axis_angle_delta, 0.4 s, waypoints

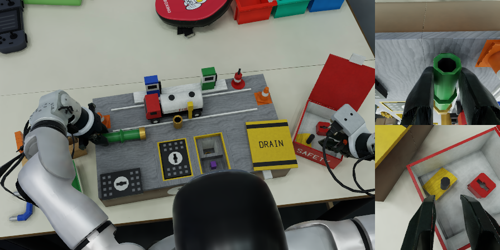R 263 -325 83, 55 34 -76, 53 -85 1, 26. L 333 195 100, 1 -34 -94, 100 3 0, 22. Camera -55 55 849, 46 -7 -88, -14 -99 0

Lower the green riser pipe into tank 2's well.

right position: 0.0 0.0 0.0; rotation: 0.10 0.93 -0.35 0.1; gripper: 2.6
left position: -1.4 -1.5 5.9; rotation: -0.63 0.44 0.64 17.7; gripper: 1.0
